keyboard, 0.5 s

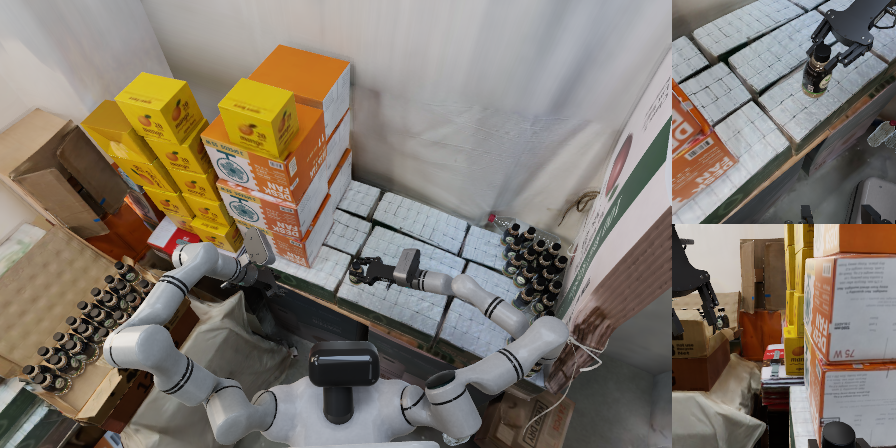R 42 1091 539, -83 40 39, 42 0 91, 34. L -179 1025 459, 42 89 20, 42 1 -91, 46. Camera 1303, -2 84 54, 100 2 0

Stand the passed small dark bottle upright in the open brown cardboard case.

R> a56 r1 s36 q15 x34 L> d55 r1 w11 e14 l1
